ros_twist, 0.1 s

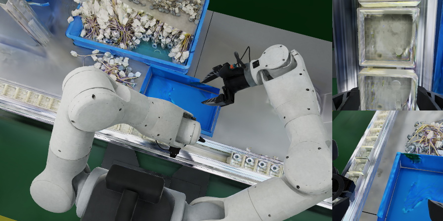R 405 -117 306, -32 69 -65, 95 25 -20, 79. L 232 -68 143, 0 2 -100, 100 -1 0, 51. Camera 100 -56 1114, 24 7 -97, 28 -96 1

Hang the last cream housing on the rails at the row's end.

right_twist: {linear: {x: 0.000, y: 0.000, z: 0.000}, angular: {x: 0.00, y: 0.00, z: 0.00}}
right_gripper: {position: 0.080}
left_twist: {linear: {x: 0.001, y: 0.004, z: -0.017}, angular: {x: 0.00, y: 0.00, z: 0.00}}
left_gripper: {position: 0.038}
